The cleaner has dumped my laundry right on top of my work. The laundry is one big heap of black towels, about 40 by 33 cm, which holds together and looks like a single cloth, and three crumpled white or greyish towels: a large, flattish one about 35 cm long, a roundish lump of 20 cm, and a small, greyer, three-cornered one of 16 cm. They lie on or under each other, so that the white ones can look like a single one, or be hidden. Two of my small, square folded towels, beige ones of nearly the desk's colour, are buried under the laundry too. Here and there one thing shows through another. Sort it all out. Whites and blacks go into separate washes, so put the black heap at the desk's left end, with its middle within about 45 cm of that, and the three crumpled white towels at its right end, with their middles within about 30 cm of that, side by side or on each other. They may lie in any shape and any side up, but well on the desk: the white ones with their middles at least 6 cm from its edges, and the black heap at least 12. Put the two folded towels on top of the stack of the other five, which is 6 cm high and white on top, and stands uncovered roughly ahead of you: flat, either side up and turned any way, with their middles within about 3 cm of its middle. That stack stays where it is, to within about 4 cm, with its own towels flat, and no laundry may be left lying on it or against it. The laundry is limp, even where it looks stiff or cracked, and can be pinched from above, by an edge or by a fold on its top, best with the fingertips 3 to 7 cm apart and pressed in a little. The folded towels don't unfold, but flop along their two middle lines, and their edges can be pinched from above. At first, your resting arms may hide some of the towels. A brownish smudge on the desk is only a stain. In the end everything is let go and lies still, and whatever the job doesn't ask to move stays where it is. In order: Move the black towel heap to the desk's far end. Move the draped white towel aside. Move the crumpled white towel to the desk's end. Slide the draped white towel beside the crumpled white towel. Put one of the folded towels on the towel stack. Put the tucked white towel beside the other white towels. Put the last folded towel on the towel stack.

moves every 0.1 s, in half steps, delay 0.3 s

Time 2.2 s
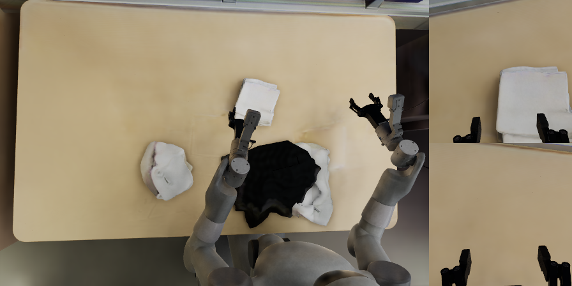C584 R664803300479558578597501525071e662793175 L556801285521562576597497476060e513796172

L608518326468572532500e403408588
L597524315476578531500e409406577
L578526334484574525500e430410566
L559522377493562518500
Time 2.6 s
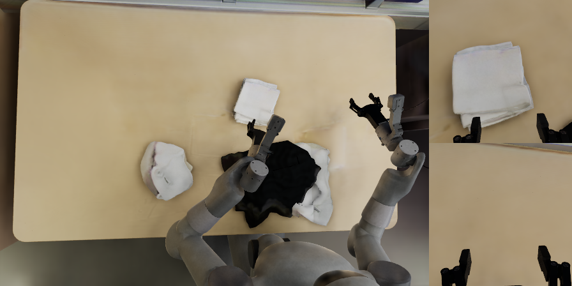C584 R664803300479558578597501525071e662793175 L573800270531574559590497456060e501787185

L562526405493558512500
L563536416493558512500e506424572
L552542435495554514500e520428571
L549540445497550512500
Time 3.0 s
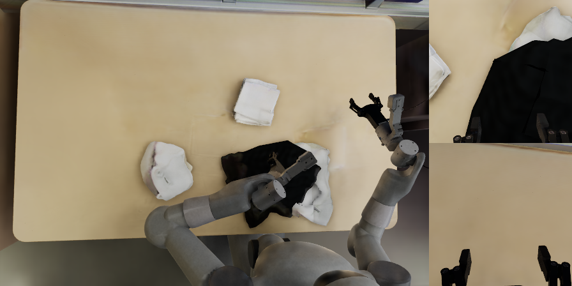C584 R664803300479558578597501525071e662793175 L591805239543585531558501418060e491772198

L536530462497536510500
L524522473498524506500e526456540
L511510491500512504500e510462527
L500504502
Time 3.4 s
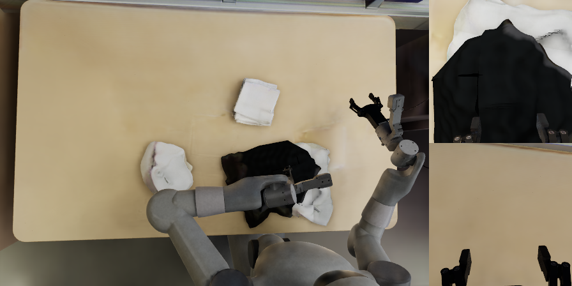C584 R664803300479558578597501525071e662793175 L602813225545589511524500403060e494760210

hold
hold
hold
Re527492492
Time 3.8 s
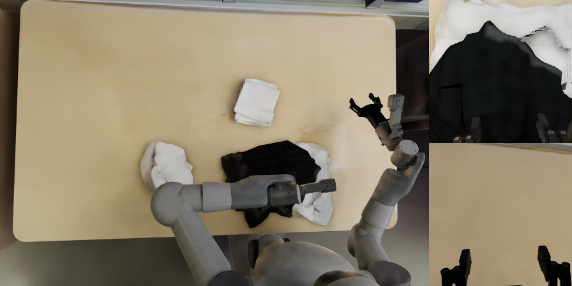C584 R664803300479558578597501525071e663792175 L604815223543590507516500401060e497756215

Re555482483
R506506496e569474480
R506506496e571468482
R508508496e573462482
R512512495496502494500e579454483
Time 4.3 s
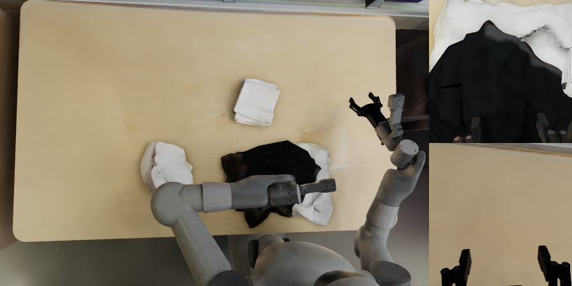C584 R663802300478557579597502526071e668790174 L604815223543590507516500401060e497756215

R514512495496502494500e581446485
R510510495e581438487
R508510494e585430489
R506508494e589418491
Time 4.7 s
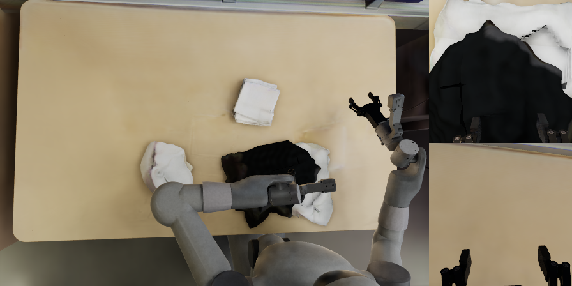C584 R663802300477557579596501527071e679785171 L604815223543590507516500401060e497756215

R510508497e580420495
R512504497
R512506495
R502508496498504504500
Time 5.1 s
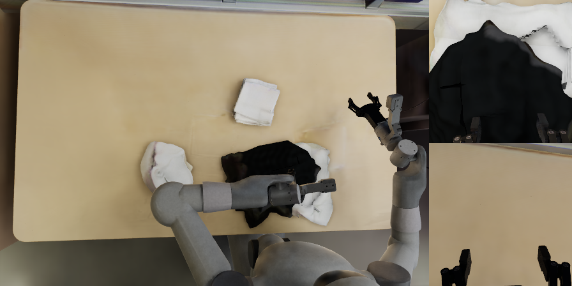C584 R663803300477558579596500527071e688778170 L604815223543590507516500401060e497756215

R500508496498504504500
R500508496498504506500
R498508496498504506500
R496504496498502506500
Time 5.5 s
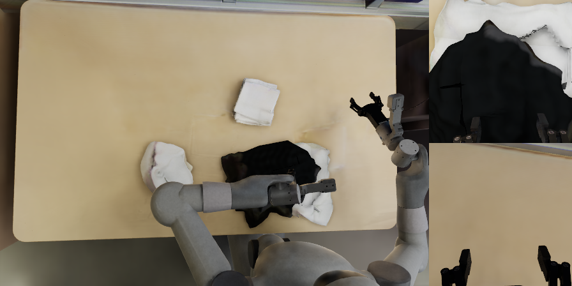C584 R664802300479558579596498527071e692774170 L604815223543590507516500401060e497756215

R492502496498500506500
R494498498500500506500
R496498500
hold
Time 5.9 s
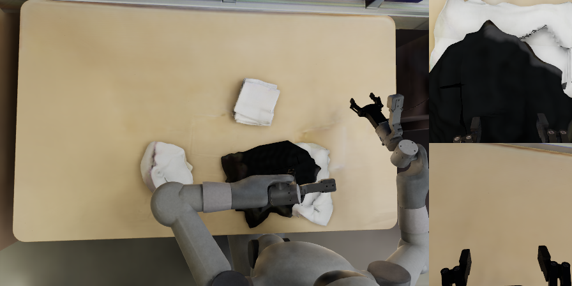C584 R665804300480559578597499526071e693773170 L604815223543590507516500401060e497756215

hold
hold
hold
L498504504
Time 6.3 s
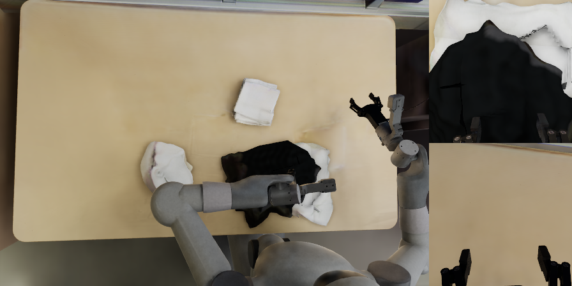C584 R664803300479558579597501526071e694772170 L604815223543590507516500401060e497756215

L496508506
L494512506
L492514506e491460512
L492512508e491450515
